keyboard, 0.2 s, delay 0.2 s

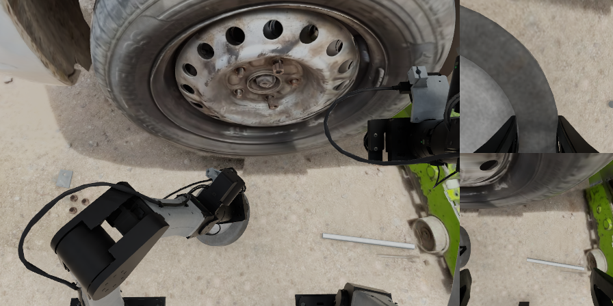R 272 515 254, -1 89 45, 100 0 3, 98. L 7 872 235, 41 87 27, 90 -43 2, 32. Camera 981, -2 91 41, 100 2 0

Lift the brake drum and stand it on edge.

L> a19 r10 l8 x32
